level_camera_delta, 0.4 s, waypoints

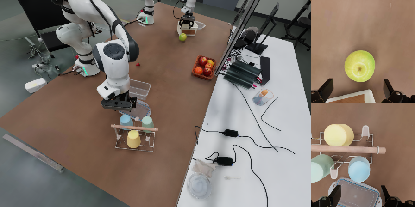R -123 630 412, -3 100 0, -100 -3 3, 73. L 377 740 1561, -2 100 0, -99 -2 13, 88. Camera 863, 6 81 59, 100 -8 0

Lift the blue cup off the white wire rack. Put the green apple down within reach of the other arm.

R504502490501502497501 L500508496500503498500
